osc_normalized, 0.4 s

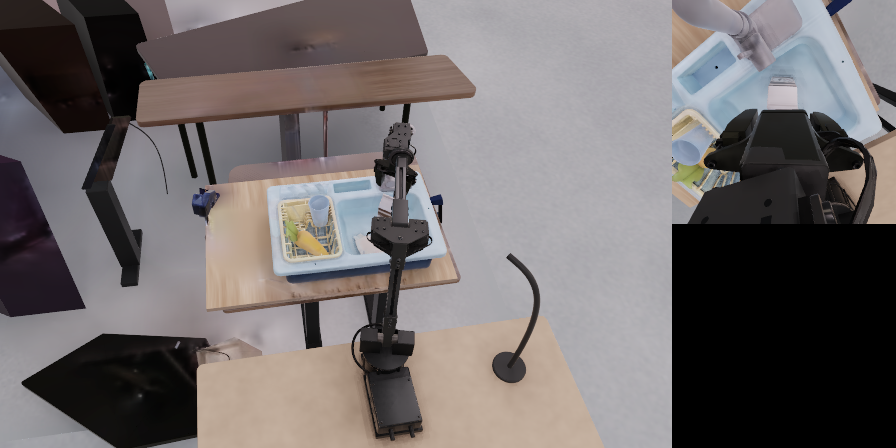R 338 -84 180, 0 3 -100, -57 -82 -2, 51. Camera -542 200 1146, 63 -11 -77, -16 -99 1

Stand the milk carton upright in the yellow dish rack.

[0.014, 0.002, -0.077, -0.023, 0.004, -0.035, -1.00]
